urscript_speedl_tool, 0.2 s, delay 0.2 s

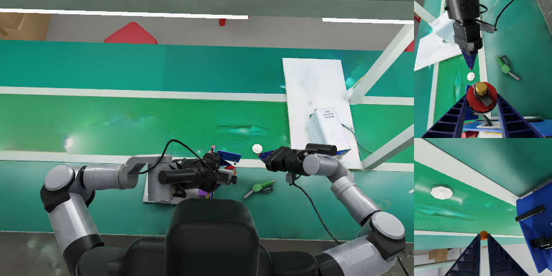R 229 1094 415, -52 78 36, -72 -16 -68, 11. L 84 925 296, 74 63 24, -9 44 -89, 41. Camera 1227, 1 91 41, 100 -1 0

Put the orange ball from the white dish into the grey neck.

speedl(in_tool([-0.037, 0.135, 0.009, -0.42, -0.36, -0.45]), a=5) # right
rq_move(255) # right
speedl(in_tool([0.000, 0.000, 0.000, 0.00, 0.00, 0.00]), a=5) # left
rq_move(255) # left
